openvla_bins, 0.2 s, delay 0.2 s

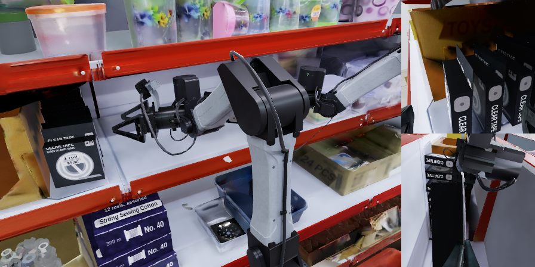R 152 -81 810, -95 13 -27, 4 -84 -54, 2. L -197 -28 713, -99 10 0, -4 -39 92, 90. Camera 758, -4 -89 -45

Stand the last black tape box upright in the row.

128 128 128 128 128 128 0 149 124 127 105 144 160 233
